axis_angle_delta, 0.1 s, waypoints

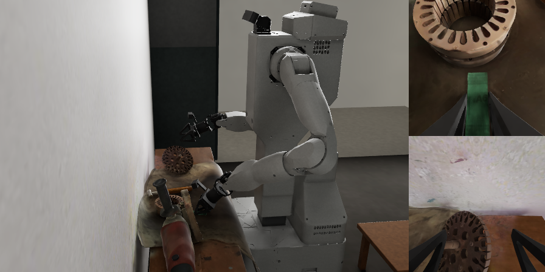R 446 -241 174, 92 1 -38, 1 -100 -1, 89. L 409 253 8, 63 -20 -75, -35 -94 -5, 29. Camera 547 1797 919, -10 -93 -34, -99 11 0

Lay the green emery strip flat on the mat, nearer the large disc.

right position: 0.1 0.0 0.3
left position: -1.0 0.3 2.4; rotation: 0.20 0.98 -0.05 1.0; gripper: 2.4
